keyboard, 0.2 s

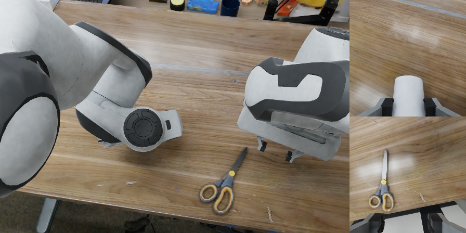R 223 635 305, -14 95 -29, 91 1 -40, 48. L -86 740 409, -11 88 46, 97 -1 25, 30. Camera 794, 0 85 53, 100 0 0

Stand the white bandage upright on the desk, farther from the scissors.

R> a4 f12 w9 k2 e1 x1 L> a6 r4 w6 k3 q2 l1 x2
